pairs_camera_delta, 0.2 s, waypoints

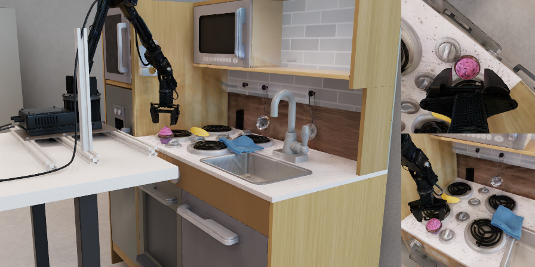R -113 -40 1351, -2 98 20, -94 -9 33, 50. Camera 311, 0 -98 -21

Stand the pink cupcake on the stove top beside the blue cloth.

position x=+0 y=+0 z=+0 rotation rx=+0.0 ry=-0.1 rz=-0.1
